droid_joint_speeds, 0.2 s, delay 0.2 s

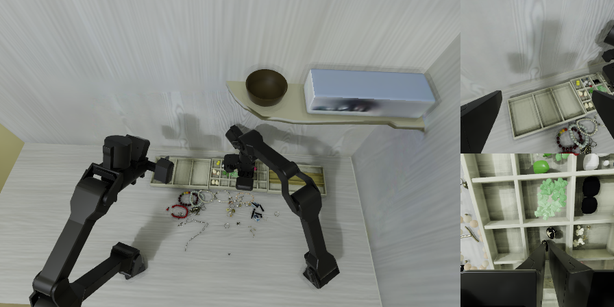R joints -12 129 104 -67 0 -50, 349 -68 32, -2 -2 -100, 100 -9 -2, 4. L joints 42 57 68 -49 0 1, 281 226 295, 75 -23 -62, -30 -95 -1, 86. Camera -91 -5 986, 49 0 -87, 4 -100 2

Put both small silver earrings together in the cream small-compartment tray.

[0.01, -0.05, 0.07, -0.12, -0.01, 0.23, 0.90, 0.00, 0.00, 0.00, 0.00, 0.00, 0.00, 0.00]
